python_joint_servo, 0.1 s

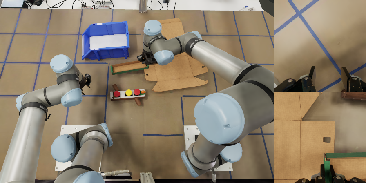R joints 112 -69 100 -121 -90 192, 491 -21 109, -2 0 -100, -18 98 1, 10. L joints -71 -67 -140 -62 91 -37, 309 338 128, -1 0 -100, 82 -57 -1, 47. Camera 28 52 959, 31 -1 -95, 0 -100 1
right.servo_j([1.959, -1.197, 1.741, -2.111, -1.568, 3.357])
right.gripper.move(0.010)
left.servo_j([-1.247, -1.168, -2.449, -1.088, 1.581, -0.639])
left.gripper.move(0.047)

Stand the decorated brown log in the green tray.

right.servo_j([1.735, -1.302, 1.883, -2.149, -1.568, 3.170])
right.gripper.move(0.000)
left.servo_j([-1.661, -1.286, -2.384, -1.041, 1.583, -1.291])
left.gripper.move(0.070)
